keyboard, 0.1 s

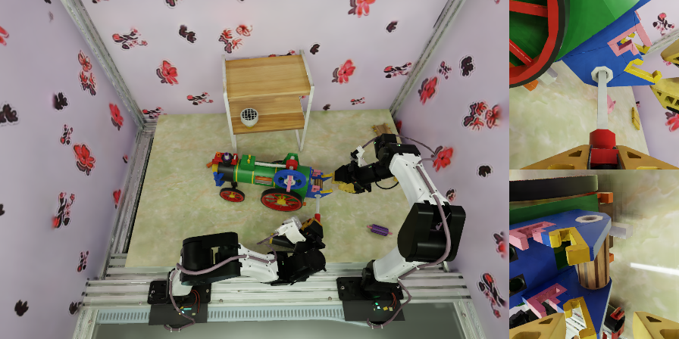R 260 800 434, -68 73 9, 71 69 -16, 37. L 168 838 317, 36 18 91, 60 -80 -8, 14. Camera 961, -2 85 53, 100 2 0

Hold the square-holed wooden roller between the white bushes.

R> a1 x1 L> x14
